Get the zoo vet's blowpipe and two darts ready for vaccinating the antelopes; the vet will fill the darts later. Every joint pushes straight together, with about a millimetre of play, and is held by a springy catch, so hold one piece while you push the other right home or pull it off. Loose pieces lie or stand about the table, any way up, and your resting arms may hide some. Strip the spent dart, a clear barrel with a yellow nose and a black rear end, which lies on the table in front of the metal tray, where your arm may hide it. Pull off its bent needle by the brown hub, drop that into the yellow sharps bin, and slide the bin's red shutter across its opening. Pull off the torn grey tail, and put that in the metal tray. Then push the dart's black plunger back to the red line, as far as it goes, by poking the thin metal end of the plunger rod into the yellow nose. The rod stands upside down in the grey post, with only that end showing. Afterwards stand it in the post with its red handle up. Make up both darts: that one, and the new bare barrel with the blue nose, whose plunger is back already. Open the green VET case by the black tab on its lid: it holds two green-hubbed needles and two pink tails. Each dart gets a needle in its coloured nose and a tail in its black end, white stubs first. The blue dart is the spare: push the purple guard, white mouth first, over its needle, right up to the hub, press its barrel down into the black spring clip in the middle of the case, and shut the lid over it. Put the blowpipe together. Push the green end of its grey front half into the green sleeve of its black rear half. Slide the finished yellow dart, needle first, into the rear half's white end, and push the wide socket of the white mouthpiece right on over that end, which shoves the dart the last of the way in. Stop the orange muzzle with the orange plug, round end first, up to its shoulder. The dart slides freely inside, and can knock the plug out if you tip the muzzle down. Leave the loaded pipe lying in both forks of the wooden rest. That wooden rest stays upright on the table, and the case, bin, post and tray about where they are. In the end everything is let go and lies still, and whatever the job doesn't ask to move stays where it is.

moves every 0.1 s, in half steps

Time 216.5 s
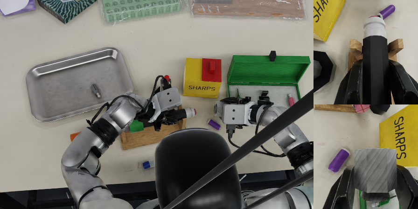C562 R541716359440563549506442581040e584684293 L513718354570570516522500402027e455681310

R446512503515472493490
R464506501508482495490
R468502501508484497490
R468500503508486497490
R466500503508484499490
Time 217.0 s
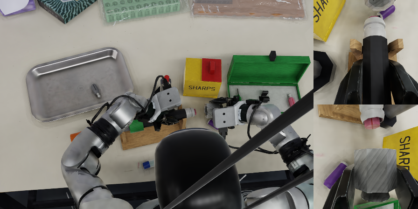C562 R535718360437563545494437578040e582686296 L513718354570570516522500402027e455681310

R468500501508486499490
R470500501508486499490
R470498501508488499490
R470498503506488499490
R472496502506490501490
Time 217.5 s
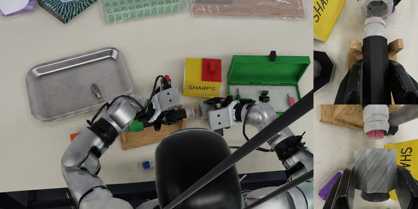C562 R531719360435562543487435575040e580686298 L513718354570570516522500402027e455681310

R478496502504492500490
R482496500504494500490
R484494501504494502490
R484494501504496502490
R486494501
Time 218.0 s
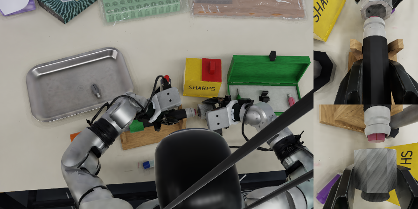C562 R530719360434562543486434574040e580687299 L513718354570570516522500402027e455681310

R486494501
R488494499
R492496499
R496498500
hold
